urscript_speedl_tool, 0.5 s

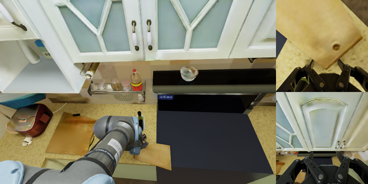R 560 98 321, 7 55 83, 100 0 -8, 87. L -129 1288 493, -5 100 7, -84 0 -54, 88. Camera 1292, -8 76 65, 99 11 0

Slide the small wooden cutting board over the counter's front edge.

speedl(in_tool([0.000, 0.000, 0.000, 0.00, 0.00, 0.00]), a=5) # right
rq_move(0) # right
speedl(in_tool([0.049, -0.017, -0.004, 0.00, 0.00, -0.02]), a=5) # left
rq_move(0) # left
